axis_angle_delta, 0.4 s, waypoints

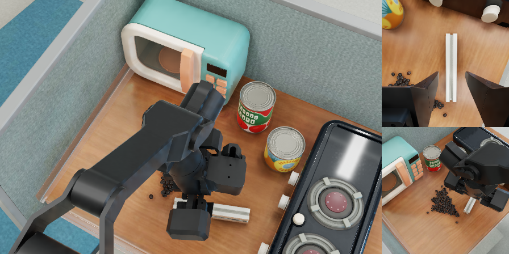R 315 -32 52, 9 -26 -96, -94 -35 1, 43. Camera 11 -173 853, 45 25 -86, 49 -87 0

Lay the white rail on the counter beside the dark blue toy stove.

position: 0.2 -0.5 -3.6; rotation: 0.45 0.44 -0.77 0.6; gripper: 0.8
